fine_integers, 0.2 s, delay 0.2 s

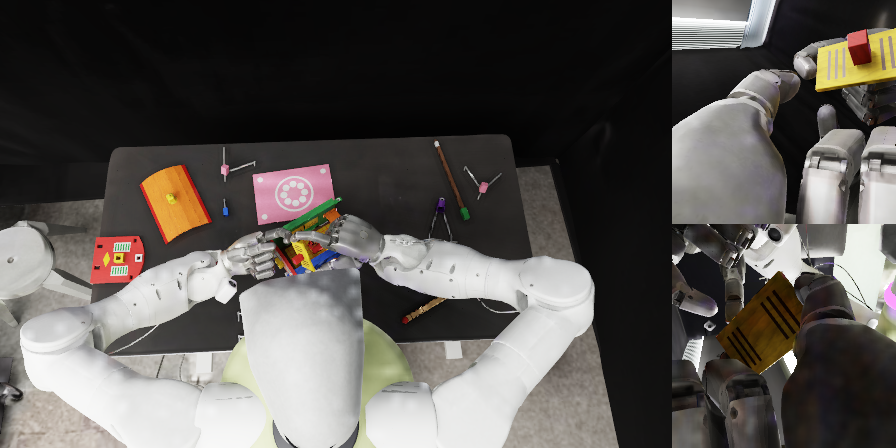R 327 27 270, -6 93 -36, -64 -31 -70, 71, tips -50 -52 204, -49 -136 202, -20 -74 103, 1 -77 96, 20 -84 87. L 347 80 277, -21 -71 68, 44 -69 -58, 25, tips -44 76 198, -43 111 199, -20 74 102, 0 76 96, 18 82 86. Camera 58 -20 1217, 33 -2 -94, -3 -100 1
32664,2702,27012,-18693,6312,5163,7134,-5025,-5209,20361,-4854,-13601,20212,-1976,-7424,10272,89,-7707,9633,2016,-8410,8678,34718,8037,27692,5172,10131,-25538,2533,-4429,7599,19815,-4281,11057,19882,-1966,7379,10157,18,7572,9630,1763,8180,8606

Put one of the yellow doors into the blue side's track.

33841,3452,28137,-17224,6706,5472,2829,-5026,-5206,20361,-4851,-13595,20212,-1970,-7413,10284,89,-7707,9633,2016,-8410,8678,34678,8040,27608,5167,10149,-25534,2481,-4430,7597,19816,-4283,11061,19883,-1962,7372,10164,18,7572,9630,1763,8180,8606
